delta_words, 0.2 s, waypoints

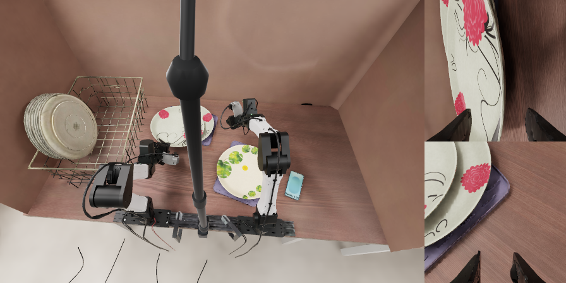R 115 854 687, -45 71 54, 85 15 51, 21. L -208 893 536, 30 55 78, -17 83 -53, 42. Camera 964, 2 84 54, 100 -2 0

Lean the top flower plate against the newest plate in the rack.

R up 2 away 2 tipaway 0 close 1 L right 0 tipaway 0 close 1
